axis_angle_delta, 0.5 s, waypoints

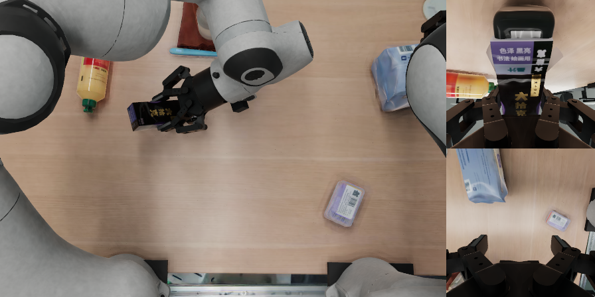R 335 -244 308, 0 1 -100, -100 -2 0, 85. L 358 178 69, -25 82 -51, -95 -30 -1, 48. Camera 121 37 900, 19 2 -98, 1 -100 -1

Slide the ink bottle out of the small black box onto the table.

left position: -5.9 18.2 1.6; rotation: -0.96 -0.28 -0.07 27.7; gripper: 4.8
